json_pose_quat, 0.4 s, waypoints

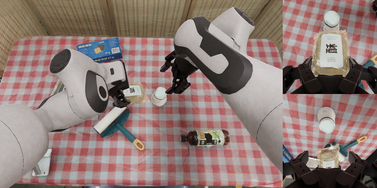R 560 -87 201, -18 48 -86, -97 -25 6, 85. L 519 60 152, 13 -41 -90, -96 -29 0, 69. Camera 253 -19 860, 35 2 -94, 8 -100 1
{"right": {"position": [0.560, -0.087, 0.201], "rotation": [0.138, -0.759, 0.595, 0.226], "gripper": 0.085}, "left": {"position": [0.519, 0.060, 0.152], "rotation": [0.129, 0.783, -0.582, 0.177], "gripper": 0.069}}

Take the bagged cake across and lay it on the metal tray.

{"right": {"position": [0.551, -0.091, 0.199], "rotation": [0.106, -0.722, 0.664, 0.162]}, "left": {"position": [0.541, 0.112, 0.137], "rotation": [0.171, 0.747, -0.614, 0.189]}}
